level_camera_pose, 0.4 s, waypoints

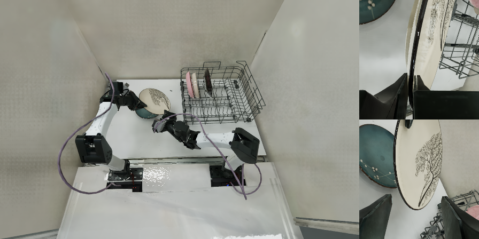R -85 723 454, -70 7 71, 43 -76 50, 55. L -204 736 536, 48 69 54, 66 -69 29, 6. Camera 952, 1 86 51, 100 -2 0
R479681363430507571543424550055 L449684384548569554566431529006

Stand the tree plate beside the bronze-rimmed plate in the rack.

R474683364430505571539419543055 L449682386549565558565428525000
